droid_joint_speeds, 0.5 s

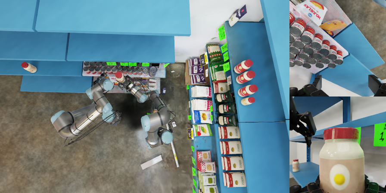R joints 127 -65 115 -230 -59 -180, 365 314 270, 37 93 -1, 93 -37 0, 70. L joints 56 -134 110 -57 -51 -105, 275 481 333, 25 59 -77, -92 38 0, 87. Camera -18 -3 1656, 21 2 -98, 33 -94 5

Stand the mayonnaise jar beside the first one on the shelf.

[0.29, 0.25, -0.19, -0.06, -0.13, 0.01, 0.66, 0.00, 0.00, 0.00, 0.00, 0.00, 0.00, 0.00]
